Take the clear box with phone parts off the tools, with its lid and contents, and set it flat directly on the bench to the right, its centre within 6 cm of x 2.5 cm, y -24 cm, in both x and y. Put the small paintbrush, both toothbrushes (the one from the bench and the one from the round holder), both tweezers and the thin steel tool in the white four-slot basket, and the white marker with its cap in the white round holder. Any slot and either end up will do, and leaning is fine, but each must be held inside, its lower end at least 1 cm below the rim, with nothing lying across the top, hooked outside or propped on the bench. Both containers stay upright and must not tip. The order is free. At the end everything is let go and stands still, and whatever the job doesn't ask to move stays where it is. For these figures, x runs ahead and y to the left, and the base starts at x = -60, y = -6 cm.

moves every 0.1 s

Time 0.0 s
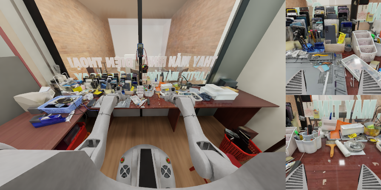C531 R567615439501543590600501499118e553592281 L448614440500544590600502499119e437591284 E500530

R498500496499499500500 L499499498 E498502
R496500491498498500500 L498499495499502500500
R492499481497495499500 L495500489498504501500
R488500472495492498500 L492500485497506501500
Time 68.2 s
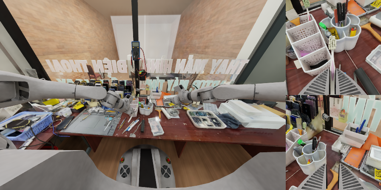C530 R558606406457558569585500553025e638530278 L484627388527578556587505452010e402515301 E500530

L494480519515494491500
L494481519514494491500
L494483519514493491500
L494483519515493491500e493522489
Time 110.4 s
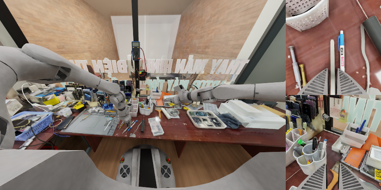C530 R557606406457558569585500553025e638530278 L474653371511598516586499448015e430504319 E500530

L501501503501499499495
L500501503501500500495
L500501502501500500495
L500501501501500500495
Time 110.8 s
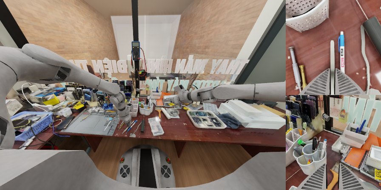C530 R557606406457558569585500553025e638530278 L474653371511598516586499448008e430504319 E500530

L500501502501500500495
L499500502501500500495
L499498501501500500508
L499495501
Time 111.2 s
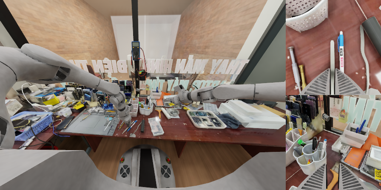C530 R557606406457558569585500553025e638530278 L474653371511598517585499448008e429504319 E500530

L498486501
L497479500
L497480500
L498484501
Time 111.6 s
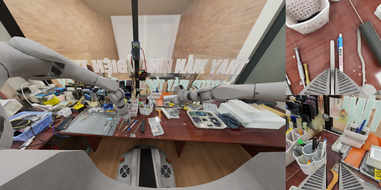C530 R557606406457558569585500553025e638530278 L474647371512598517586499448008e428500317 E500530

L498490500
L498496500
L499499500
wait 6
L500498502501500499500
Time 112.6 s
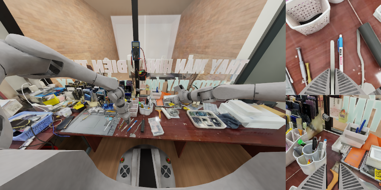C530 R557606406457558569585500553025e638530278 L473645371511598517586499448008e427499316 E500530

L501496503503500498500
L503492508507500495500
L503489511510499494500
L503487512511499493500
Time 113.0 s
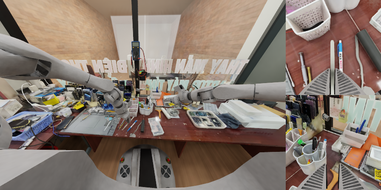C530 R557606406457558569585500553025e638530278 L474642373517595527585499448008e419499312 E500530

L504486512511499492500
L504486512511499492500
L504486512512499492500
L504486512512499492500
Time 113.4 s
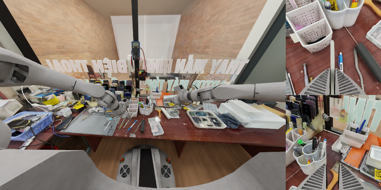C530 R557606406457558569585500553025e638530278 L476636378527587542585499448008e409501304 E500530

L505486511511499492500
L505485511511499492500
L504486510511500492500
L505488509511500492500
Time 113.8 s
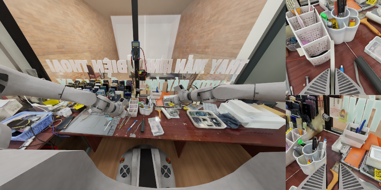C530 R557606406457558569585500553025e638530278 L477631382534577554585499447008e401505298 E500530

L505488509511499492500
L505488508510499491500
L504489508510500492500
L504490509511500492500
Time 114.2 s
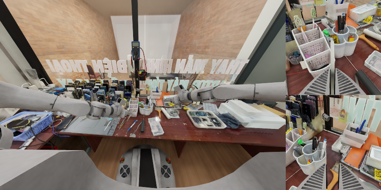C530 R557606406457558569585500553025e638530278 L479625386541563565585499447008e396511292 E500530

L505492508511500492500
L503494507510499492500e501515504
L503494507510499492500e504515507
L504489511512500493500
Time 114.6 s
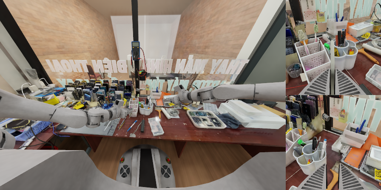C530 R557606406457558569585500553025e638530278 L481620390548545576585499447008e396519293 E500530

L504493509511500493500
L504495507510500493500
L504495506510501493500
L504494506510501492500
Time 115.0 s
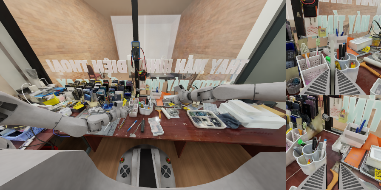C530 R557606406457558569585500553025e638530278 L482615395551527582585499447008e399527297 E500530

L505495506511500492500
L506496505511500493500
L506497503510501493500
L508496509509501494500
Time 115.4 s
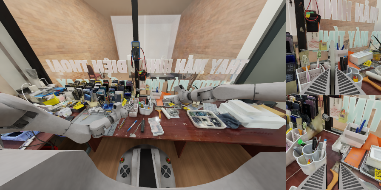C530 R557606406457558569585500553025e638530278 L483611399553508585585499447008e405538302 E500530

L509497515507501495500
L511504520504501496500
L512511523502501498500
L510520512
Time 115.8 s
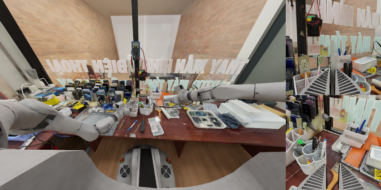C530 R557606406457558569585500553025e638530278 L486613409553501585585499447008e413547306 E500530

L506523501
L503523496
L503515497
L502512497
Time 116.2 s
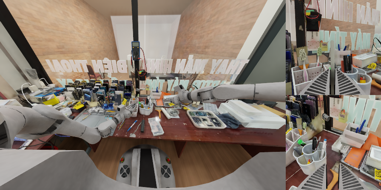C530 R557606406457558569585500553025e638530278 L486620409553501585585499447008e418553307 E500530

L502510497
L502510497
L502508497
L501507497e500510494
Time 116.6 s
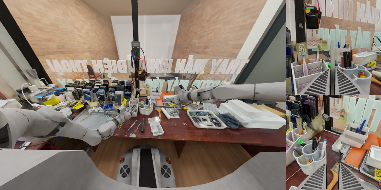C530 R557606406457558569585500553025e638530278 L486623409553501585585498447008e419556306 E500530

L501506498e499510494
L499511495
L500509496
L501508497
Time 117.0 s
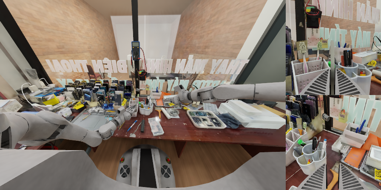C530 R557606406457558569585500553025e638530278 L486626408553501585585499447008e419559305 E500530

L502506497
L502501498
L501499499
L501499499
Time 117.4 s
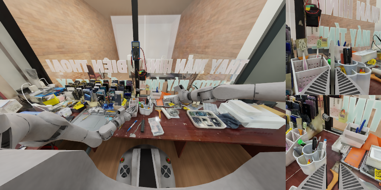C530 R557606406457558569585500553025e638530278 L486627408553502585585499447008e420559305 E500530

L501499499
L502499499
hold
hold
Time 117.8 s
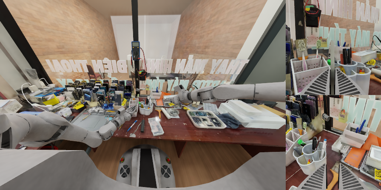C530 R557606406457558569585500553025e638530278 L486627408554501584584498446008e420560305 E500530

hold
hold
L500500500500500500514
L500500500500500500511
L500500500500500500505
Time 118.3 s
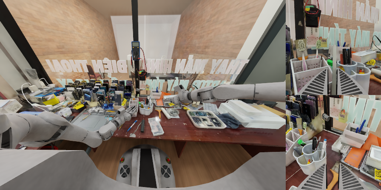C530 R557606406457558569585500553025e638530278 L486627408554501584584498446018e420560305 E500530

hold
hold
hold
L496499494498500501500
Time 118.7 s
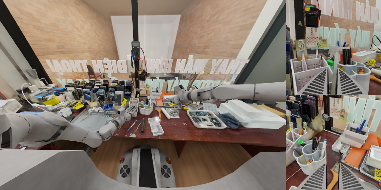C530 R557606406457558569585500553025e638530278 L486627408554501584584498446018e420560305 E500530

L493497488497500502500
L486496481493499505500
L483496475489499507500
L487496479487499508500
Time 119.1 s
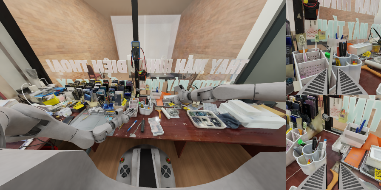C530 R557606406457558569585500553025e638530278 L483627397553516583584497446018e408546301 E500530

L493499484487499509500
L499502486486499510500
L502505487485498510500
L504504486486499510500
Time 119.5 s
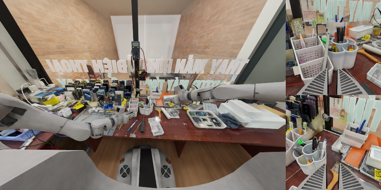C530 R557606406457558569585500553025e638530278 L484631389548541577586497448018e400530298 E500530

L505506485486500510500
L504506485485500510500
L505507483485500510500
L507507483485500510500
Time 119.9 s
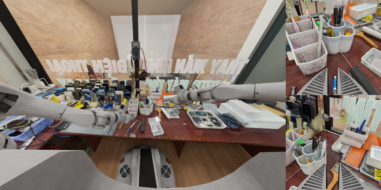C530 R557606406457558569585500553025e638530278 L485635382540564566587496451018e401519299 E500530

L508507483486501510500
L508507482486501510500
L507509481485501510500
L507509481485502510500
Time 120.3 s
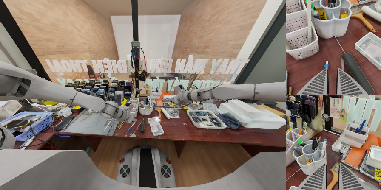C530 R557606406457558569585500553025e638530278 L488639375531581550588496452018e408510306 E500530

L505509482485501511500
L504509483486501510500
L504508486488502509500
L502507490491501507500
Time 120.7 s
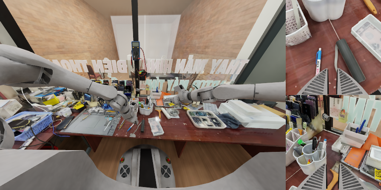C530 R557606406457558569585500553025e638530278 L490642368521592532588497453018e420504314 E500530

L501505492493501506500
L500505491493501505500
L501504492494501504500
L501504493495500504500
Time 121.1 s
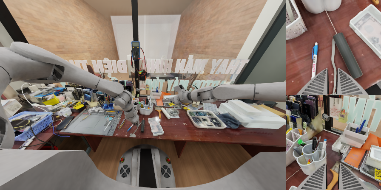C530 R557606406457558569585500553025e638530278 L491644365515596524588498453018e427503317 E500530

L500504493495500504500
L499503495497501503500
L499503496497501502500
L500504494496500503500
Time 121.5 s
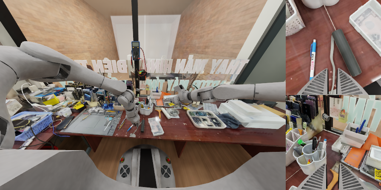C530 R557606406457558569585500553025e638530278 L492645364512597519588498453018e431502319 E500530

L500503494497500502500
L499502496
L498501497
L498501497
L498501497
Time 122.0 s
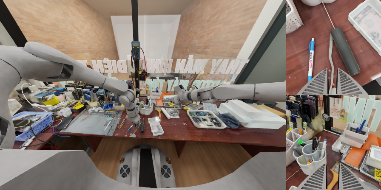C530 R557606406457558569585500553025e638530278 L492645363511598518588499453018e432503320 E500530

L498501498
hold
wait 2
L500506500
L500512501
